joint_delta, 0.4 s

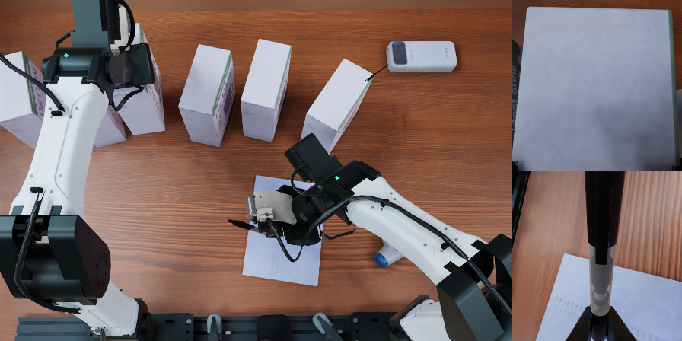R joints 36 91 52 -41 -37 -55, 179 0 96, -23 57 -79, 97 12 -19, 10. L joints -1 104 93 -47 -4 -7, 464 260 214, 54 7 -84, 14 -99 1, 61. Camera 33 26 911, 31 0 -95, -1 -100 -1

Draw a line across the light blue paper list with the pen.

R465641521518299161490 L500500500500500500459
